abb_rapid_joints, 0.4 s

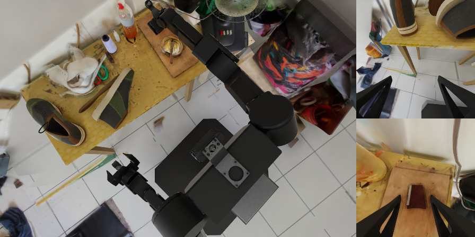R joints -49 19 20 -42 -27 3 57, 778 -319 32, 53 1 -85, 3 -100 0, 64. L joints -24 -10 6 119 3 2 -39, 423 289 21, 83 12 -54, 5 -99 -14, 99. Torso joints 80. Base. Camera 242 76 1106, 11 -12 -99, -72 -70 0
T_ROB_R: MoveAbsJ [-49.3,19.0,20.4,-42.3,-27.5,2.8,56.6], vmax, fine, tool0;
T_ROB_R: g_MoveTo 63.7;
T_ROB_L: MoveAbsJ [-24.2,-10.1,6.2,118.8,3.3,1.9,-38.9], vmax, fine, tool0;
T_ROB_L: g_MoveTo 99.4;
Set_torso [80.0];
Set_base [0.0,0.0,0.0];

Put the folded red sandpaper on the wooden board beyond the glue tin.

T_ROB_R: MoveAbsJ [-41.9,24.2,15.9,-68.8,-28.7,-3.5,63.4], vmax, fine, tool0;
T_ROB_R: g_MoveTo 64.5;
